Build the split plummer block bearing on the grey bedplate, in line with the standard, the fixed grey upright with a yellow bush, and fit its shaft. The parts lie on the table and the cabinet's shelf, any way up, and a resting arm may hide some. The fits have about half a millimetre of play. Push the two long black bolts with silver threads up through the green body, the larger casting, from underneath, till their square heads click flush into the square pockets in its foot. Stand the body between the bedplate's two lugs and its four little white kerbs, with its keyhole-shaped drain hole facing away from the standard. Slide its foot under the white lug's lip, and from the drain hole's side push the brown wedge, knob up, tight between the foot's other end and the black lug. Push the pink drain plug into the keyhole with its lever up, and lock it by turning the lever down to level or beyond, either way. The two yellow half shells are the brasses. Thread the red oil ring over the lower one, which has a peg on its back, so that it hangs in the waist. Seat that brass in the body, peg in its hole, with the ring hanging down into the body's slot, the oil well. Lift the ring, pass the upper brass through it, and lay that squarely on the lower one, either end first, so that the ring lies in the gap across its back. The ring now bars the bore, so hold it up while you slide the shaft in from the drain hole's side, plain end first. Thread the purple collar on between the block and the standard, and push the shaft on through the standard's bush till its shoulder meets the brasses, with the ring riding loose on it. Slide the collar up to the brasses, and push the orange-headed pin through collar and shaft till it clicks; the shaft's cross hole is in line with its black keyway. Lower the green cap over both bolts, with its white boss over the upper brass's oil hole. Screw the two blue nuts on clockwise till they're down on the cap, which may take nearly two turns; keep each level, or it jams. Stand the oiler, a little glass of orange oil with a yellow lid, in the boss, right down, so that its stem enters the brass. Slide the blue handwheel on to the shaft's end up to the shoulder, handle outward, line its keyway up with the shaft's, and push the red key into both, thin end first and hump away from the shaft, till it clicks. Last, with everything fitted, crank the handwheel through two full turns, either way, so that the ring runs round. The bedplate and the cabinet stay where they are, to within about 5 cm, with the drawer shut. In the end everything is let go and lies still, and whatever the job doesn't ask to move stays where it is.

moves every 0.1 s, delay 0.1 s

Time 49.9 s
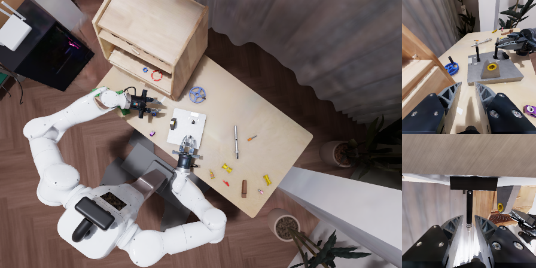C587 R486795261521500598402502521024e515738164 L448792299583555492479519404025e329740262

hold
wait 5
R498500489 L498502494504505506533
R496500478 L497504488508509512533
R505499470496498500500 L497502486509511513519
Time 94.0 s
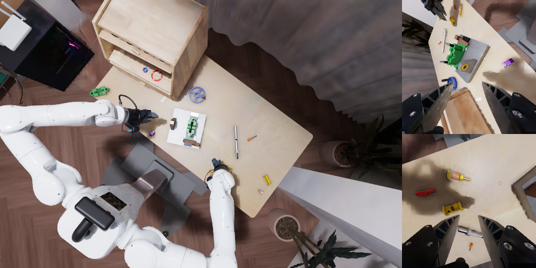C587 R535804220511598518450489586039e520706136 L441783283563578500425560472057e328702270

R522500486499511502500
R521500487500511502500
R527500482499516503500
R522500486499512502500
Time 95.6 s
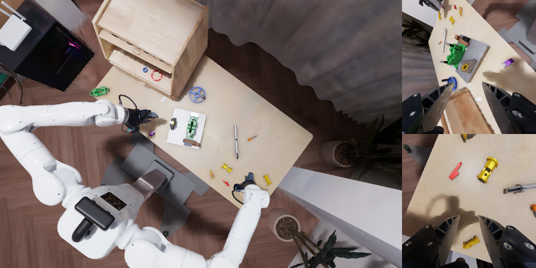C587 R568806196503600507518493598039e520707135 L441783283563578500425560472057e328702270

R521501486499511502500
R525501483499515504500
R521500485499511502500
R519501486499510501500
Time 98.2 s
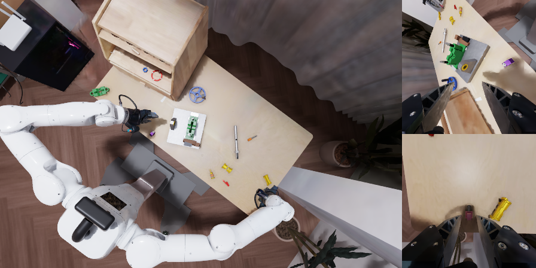C587 R589815181495600503558501581032e522718156 L441783283563578500425560472057e328702270

R500508500
R500507501
R500507501
R500507501
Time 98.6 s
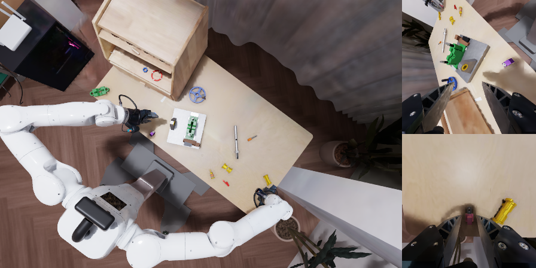C587 R589818181495600503558501581032e521721158 L441783283563578500425560472057e328702270

R500506500
R500503501
hold
hold
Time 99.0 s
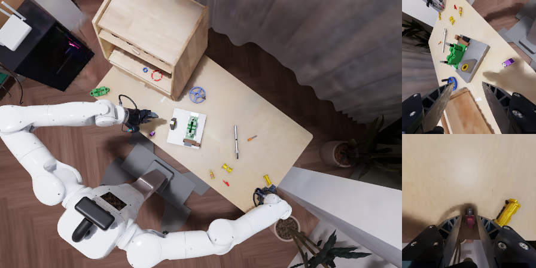C587 R589819181495600503558501581032e521722159 L441783283563578500425560472057e328702270

hold
hold
R501500501500500499469
R501500500500500499469
R500499498499500500484
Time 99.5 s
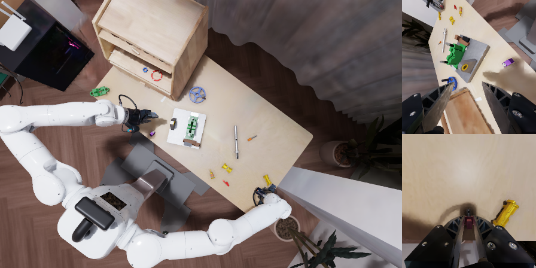C587 R589820182496600503558500581016e521722159 L441783283563578500425560472057e328702270

R501499498499500500485
R501500500500500500485
R499501501500500500485
hold
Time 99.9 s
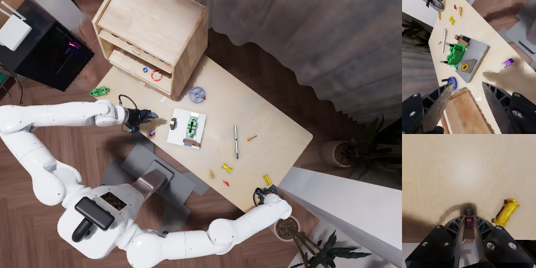C587 R589820182496600503558500581016e521722159 L441783283563578500425560472057e328702270

hold
R501499498
hold
hold
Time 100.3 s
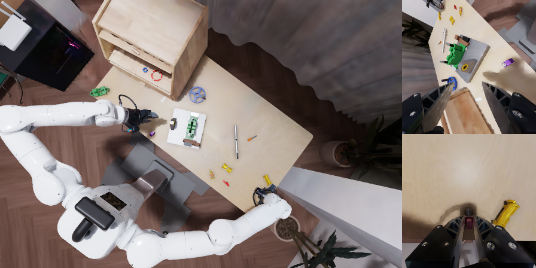C587 R589819181496600503558500581016e521721159 L441783283563578500425560472057e328702270

hold
hold
R500489501
R500478501
R489480512501499501490
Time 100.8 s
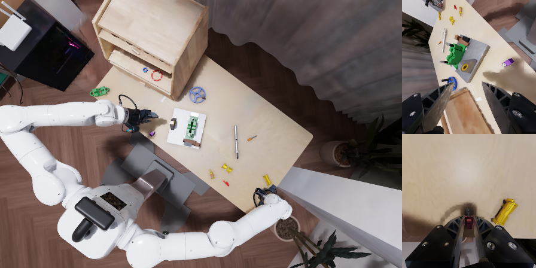C587 R589815181496600502558501581016e522718156 L441783283563578500425560472057e328702270

R478488522502497502490
R477493523502496503490
R478496522501497502490
R476498523501497502490
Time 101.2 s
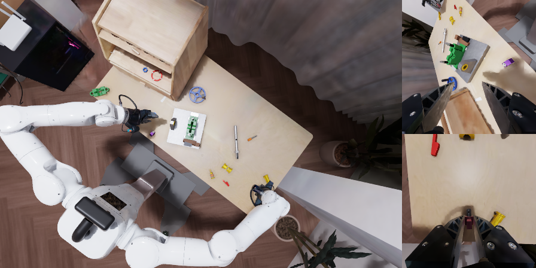C587 R581812189493600503556501583016e522711151 L441783283563578500425560472057e328702270

R473498527502496503490
R473498526502496502490
R473498526501496502490
R473498527501496503490
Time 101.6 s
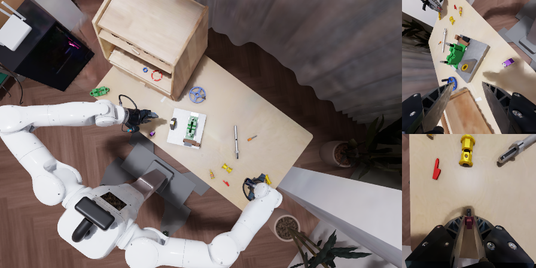C587 R570811199490599504552502586016e522709150 L441783283563578500425560472057e328702270

R473498528502496503490
R472498528502496502490
R472498528502496502490
R472498529502496503490
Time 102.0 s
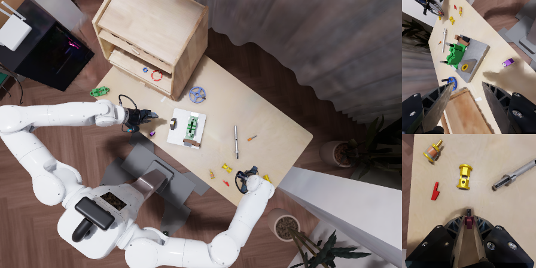C587 R558811211486599506547502588016e522708153 L441783283563578500425560472057e328702270

R472498528501496503490
R472498527501496502490
R472498528502496502490
R472498528502496503490
